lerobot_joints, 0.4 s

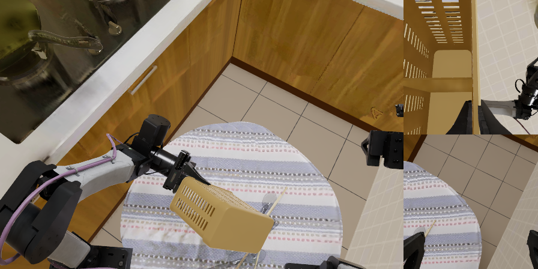R joints -14 74 91 -80 -5 -12, 271 -363 302, 46 -2 -89, -2 -100 2, 90. L joints -28 99 44 5 82 -111, 199 17 158, -38 -92 -11, 85 -39 34, 4. Camera 31 13 854, 40 3 -92, 7 -100 0
{"right_j1.pos": -14.0, "right_j2.pos": 74.3, "right_j3.pos": 90.7, "right_j4.pos": -79.6, "right_j5.pos": -5.0, "right_j6.pos": -12.2, "right_grip.pos": 100, "left_j1.pos": -28.1, "left_j2.pos": 98.6, "left_j3.pos": 44.0, "left_j4.pos": 4.9, "left_j5.pos": 81.6, "left_j6.pos": -110.6, "left_grip.pos": 4}

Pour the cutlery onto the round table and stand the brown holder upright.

{"right_j1.pos": -14.0, "right_j2.pos": 74.3, "right_j3.pos": 90.7, "right_j4.pos": -79.6, "right_j5.pos": -5.0, "right_j6.pos": -12.2, "right_grip.pos": 100, "left_j1.pos": -28.2, "left_j2.pos": 99.1, "left_j3.pos": 43.1, "left_j4.pos": 5.7, "left_j5.pos": 82.1, "left_j6.pos": -112.3, "left_grip.pos": 0}
